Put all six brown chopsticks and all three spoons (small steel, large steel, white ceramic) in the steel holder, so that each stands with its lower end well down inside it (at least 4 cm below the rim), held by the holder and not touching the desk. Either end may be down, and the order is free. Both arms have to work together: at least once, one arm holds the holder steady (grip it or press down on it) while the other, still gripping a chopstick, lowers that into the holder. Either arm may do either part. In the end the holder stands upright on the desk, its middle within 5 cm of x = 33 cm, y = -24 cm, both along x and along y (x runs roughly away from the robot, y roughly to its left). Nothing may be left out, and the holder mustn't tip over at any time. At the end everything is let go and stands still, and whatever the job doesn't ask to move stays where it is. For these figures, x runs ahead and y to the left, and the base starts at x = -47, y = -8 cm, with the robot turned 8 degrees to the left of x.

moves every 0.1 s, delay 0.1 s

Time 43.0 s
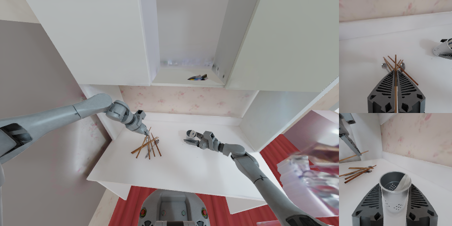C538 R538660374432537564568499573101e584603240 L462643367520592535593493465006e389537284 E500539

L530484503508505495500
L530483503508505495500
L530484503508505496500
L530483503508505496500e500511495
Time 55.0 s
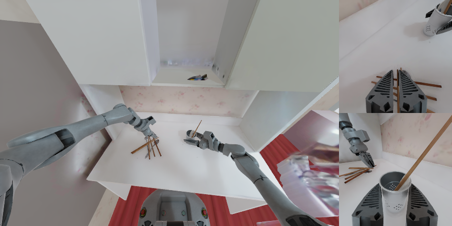C538 R538660374432537564568499573101e584603240 L472666378534590526558501418018e402553294 E500539

L501504502
L501503501
hold
hold
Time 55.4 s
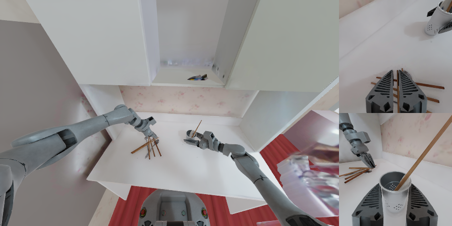C538 R538660374432537564568499573101e584603240 L472668379534590526558501418018e403554295 E500539

hold
L500500499500500500495
L500500499500500500495
L500500500500500500493
L500500500500500500495
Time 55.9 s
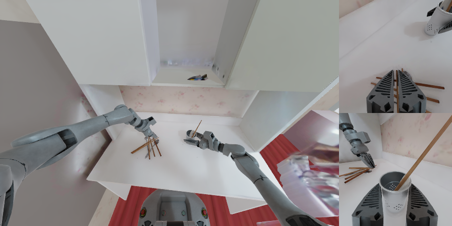C538 R538660374432537564568499573101e584603240 L473668379534590526558501418011e403554295 E500539

L500500500500500500495
L500500500500500500495
hold
hold
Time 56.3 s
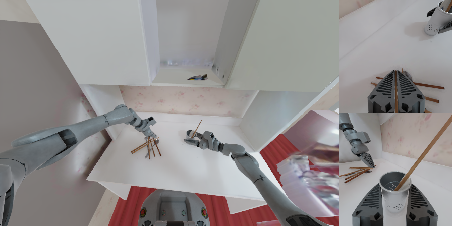C538 R538660374432537564568499573101e584603240 L473668379534590526558501418004e403554295 E500539

hold
L500494500500500500506
L500488500
L502477500
L506468499
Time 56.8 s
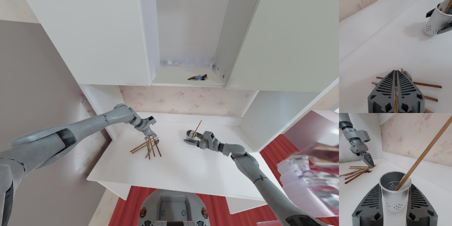C538 R538660374432537564568499573101e584603240 L473665379534590526557502418004e402553295 E500539

L508470499
L508476500
L505487500
L502494500
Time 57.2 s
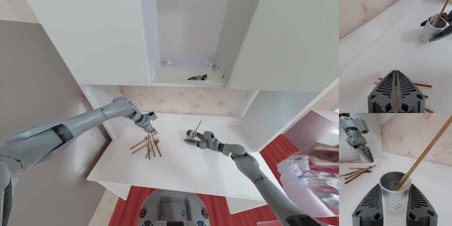C538 R538660374432537564568499573101e584603240 L475655379534590526558502418004e401550295 E500539

L501498499
L501498499
hold
hold
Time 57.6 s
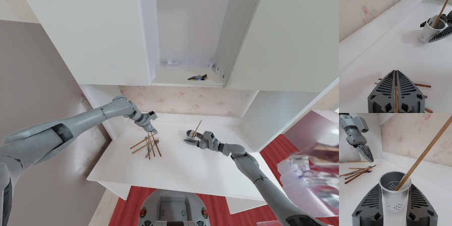C538 R538660374432537564568499573101e584603240 L476654378534590526557502418004e401549295 E500539

hold
hold
hold
L507493501502500497500
L514487501503500495500
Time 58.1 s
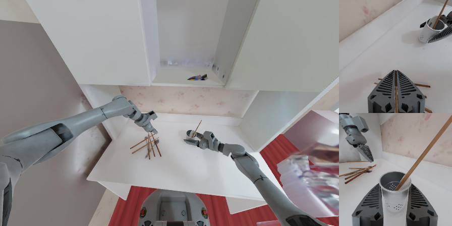C538 R538660374432537564568499573101e584603240 L476653379535590526558502418004e400549295 E500539

L521483499505500493500
L526479498506500491500
L527479497506500490500
L526480497506500491500
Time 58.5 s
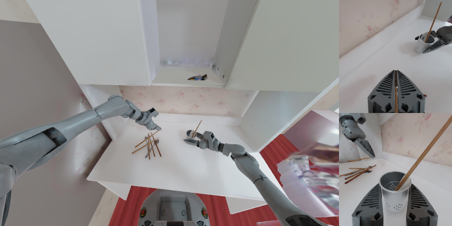C538 R538660374432537564568499573101e584603240 L485644380544583534558502419004e397551290 E500539

L526479497506501491500
L527479497505501491500
L526478498506500491500
L527477498506500490500
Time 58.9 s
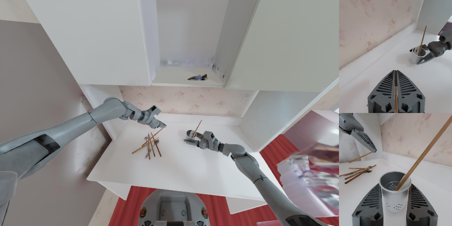C538 R538660374432537564568499573101e584603240 L495634380554574540558501419004e394553285 E500539

L528478498506501490500
L527478498506501491500
L527477498506500491500
L528477499506500490500
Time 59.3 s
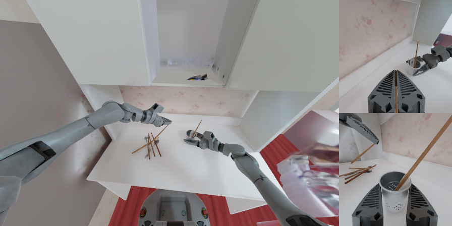C538 R538660374432537564568499573101e584603240 L506623380563562547558501419004e393556281 E500539

L529477498506500490500e503517491
L529475498506500490500e505519492
L529477497506501490500
L528477499507501491500
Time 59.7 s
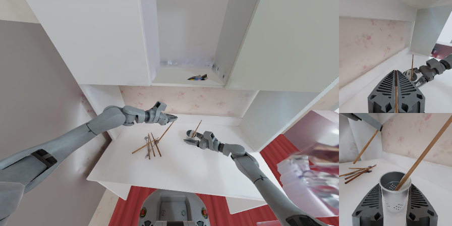C538 R538660374432537564568499573101e584603240 L517613380571548551559500419004e394561278 E500539

L528475501507500491500
L528474501507500490500
L528473500507500490500
L528474500507500490500
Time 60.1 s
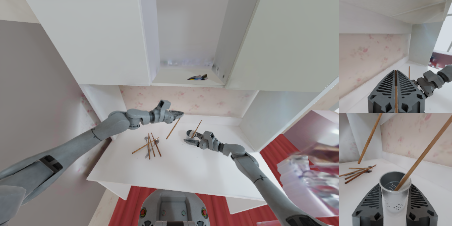C538 R538660374432537564568499573101e584603240 L527602380577533555559500419004e397567277 E500539

L528475499507500491500
L528475500507500491500
L528476500507500490500
L529476500507500490500e521524499
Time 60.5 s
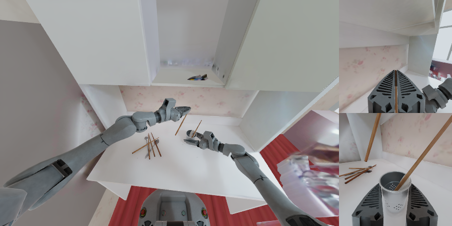C538 R538660374432537564568499573101e584603240 L538591380580517558558500419004e402574277 E500539

L530478501507500489500e525526499
L532480500507501489500
L528499500506501491500
L522515501505500494500
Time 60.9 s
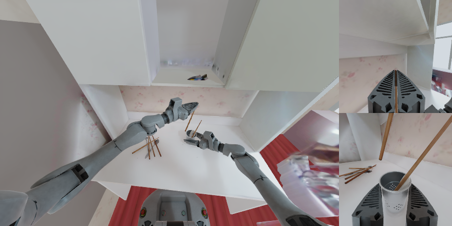C538 R538660374432537564568499573101e584603240 L549584381581500558558499419004e411582278 E500539

L512529500502500497500
L506534499
L502535498
L501534497
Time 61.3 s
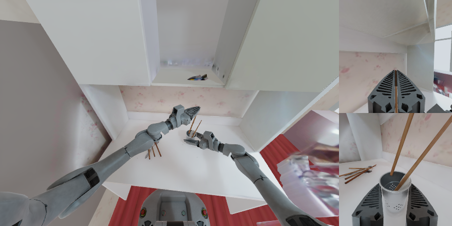C538 R538660374432537564568499573101e584603240 L553596382581495559559499419004e418588277 E500539

L501520497e508508494
L501518496e508508493
L501520496
L501517496
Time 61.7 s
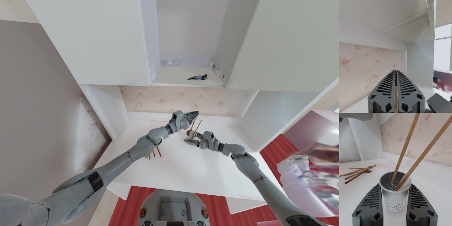C538 R538660374432537564568499573101e584603240 L552603381581495559559499419004e421590275 E500539

L501513496
L502514496
L502514496
L503508496
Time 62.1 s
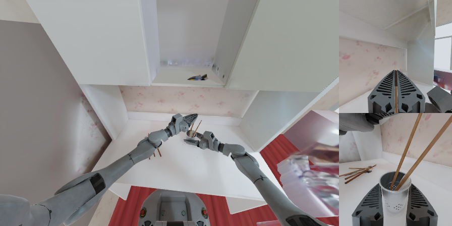C538 R538660374432537564568499573101e584603240 L552608381581495559559499419004e422591275 E500539

L503507496
L503508495
L502509495
L503508496
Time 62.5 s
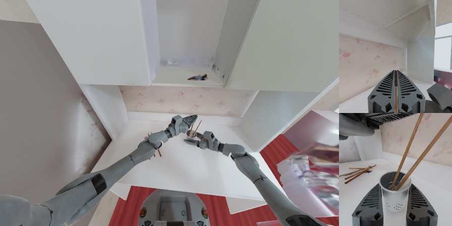C538 R538660374432537564568499573101e584603240 L551611381581495559559499419004e423592275 E500539

L503508496
L503507496
L503505496
L503503496501501500518
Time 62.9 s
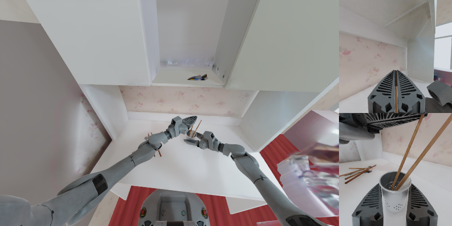C538 R538660374432537564568499573101e584603240 L551613381581495559559499419004e424592275 E500539

L503502496501501500518
L504502496500501501512
L504502495
L503502496
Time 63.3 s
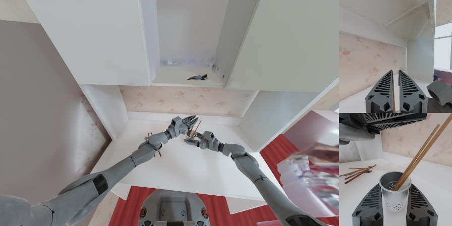C538 R538660374432537564568499573101e584603240 L552613380581495558559499419021e424592275 E500539

L501503498
L501502499
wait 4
L494500495
L487500491
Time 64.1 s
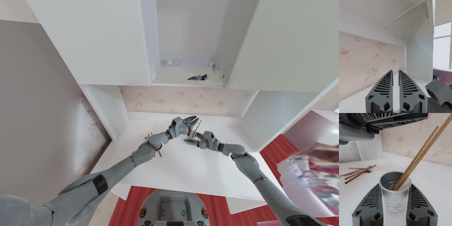C538 R538660374432537564568499573101e584603240 L552614380581495558558499419021e424592274 E500539

L478500486
L472500483
L469500481
L469500480
